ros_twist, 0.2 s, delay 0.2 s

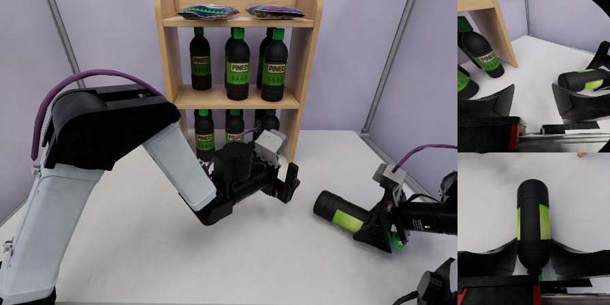R 225 -309 25, 56 65 -51, 76 -65 -1, 65. L 340 -135 92, 65 -76 -3, -76 -65 -3, 87. Camera -137 7 459, 84 0 -54, 0 -100 1

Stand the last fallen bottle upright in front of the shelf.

right_twist: {linear: {x: 0.000, y: -0.003, z: 0.000}, angular: {x: 0.00, y: 0.00, z: 0.00}}
right_gripper: {position: 0.024}
left_twist: {linear: {x: -0.012, y: -0.009, z: -0.035}, angular: {x: 0.02, y: 0.05, z: -0.11}}
left_gripper: {position: 0.087}
